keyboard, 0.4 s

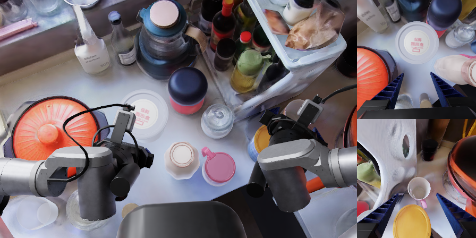R 307 900 248, 38 66 65, 86 1 -52, 103. L -123 907 178, 11 89 45, 97 0 -24, 76. Camera 1060, 0 96 27, 100 0 0

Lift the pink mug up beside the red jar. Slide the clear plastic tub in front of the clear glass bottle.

L> x1
